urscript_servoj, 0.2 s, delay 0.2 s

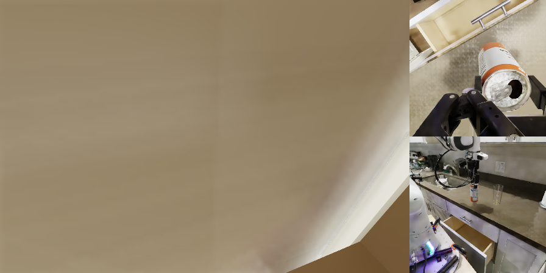R joints -4 -27 7 -148 5 123 21, 396 32 182, 2 2 -100, 34 94 2, 58. Camera 294 -947 997, 14 81 -58, 99 -17 0
servoj([-0.0655, -0.4737, 0.1303, -2.5825, 0.0889, 2.1452, 0.3746])
rq_move(88)

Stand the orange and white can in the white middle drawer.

servoj([-0.1228, -0.6335, 0.0534, -2.6793, 0.0406, 2.0759, 0.2660])
rq_move(205)
